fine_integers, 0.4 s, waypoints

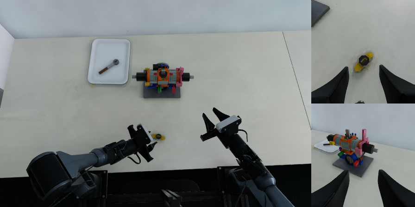R 231 -181 208, 88 42 -24, 43 -90 -1, 42. L 168 45 70, 37 -63 -69, -86 -51 0, 52. Camera -5 42 993, 34 -2 -94, -3 -100 1
23103,-18109,20753,-22242,-4988,-17355,4158,16784,4458,7042,22285,-12756,9605,5175

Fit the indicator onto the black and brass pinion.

23075,-18149,20567,-22352,-5007,-17268,4216,16285,4782,6137,22459,-13034,9291,5200
